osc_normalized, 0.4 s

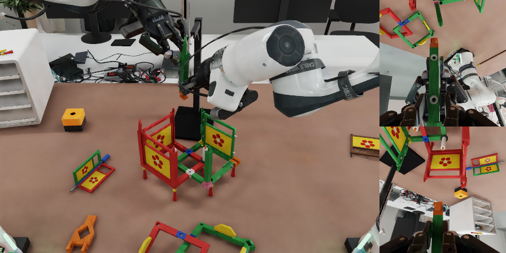R 245 2 405, 66 48 -58, -64 76 -10, 16. L 250 14 480, -53 -54 -65, 65 -76 11, 29. Camera -502 0 817, 81 -1 -59, 0 -100 1

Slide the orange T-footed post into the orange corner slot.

[0.005, -0.002, 0.008, 0.000, 0.000, 0.000, 1.00, 0.064, 0.066, 0.086, 0.000, 0.009, 0.003, 0.30]
